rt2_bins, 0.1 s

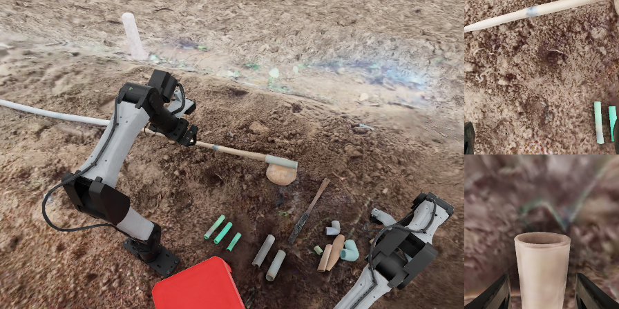R 435 -384 367, -19 20 -96, 87 -42 -26, 48. L 278 313 670, 45 1 -89, 2 -100 -1, 98. Camera -143 -142 1254, 56 35 -75, 53 -85 0

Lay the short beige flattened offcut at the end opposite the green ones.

0 128 128 129 128 128 128 129 128 128 128 128 128 128 0
